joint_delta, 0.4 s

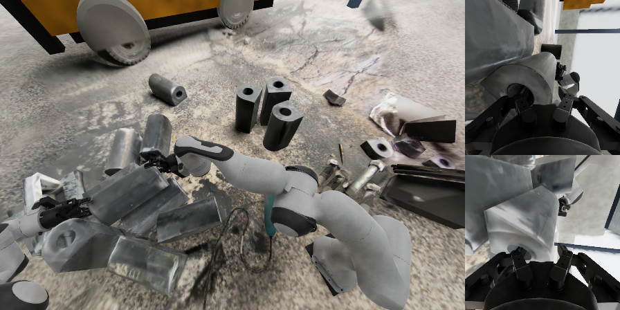R joints 35 59 6 -59 95 143 110, 660 261 220, 18 95 -27, 5 27 96, 68. L joints 27 45 11 -84 -67 71 -1, 595 521 219, 9 -97 -21, 9 -20 98, 68. Camera 211 25 911, 46 -19 -87, -40 -92 -1

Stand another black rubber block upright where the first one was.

R500499500499501501496455 L500498500496501501501455
